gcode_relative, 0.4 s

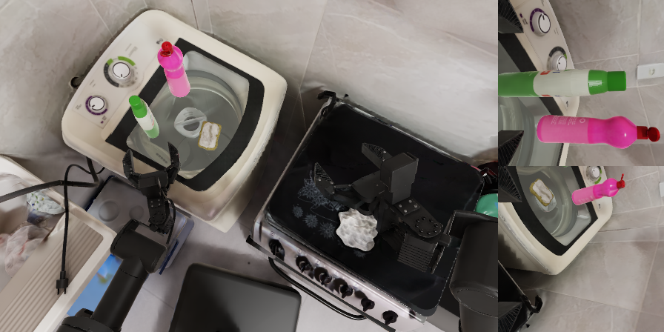R 502 -106 291, 65 54 -52, 64 -77 0, 108. L 462 393 78, 86 51 -7, 50 -86 -12, 108. Camera 246 20 899, 27 8 -96, 28 -96 0

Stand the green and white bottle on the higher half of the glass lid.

M2
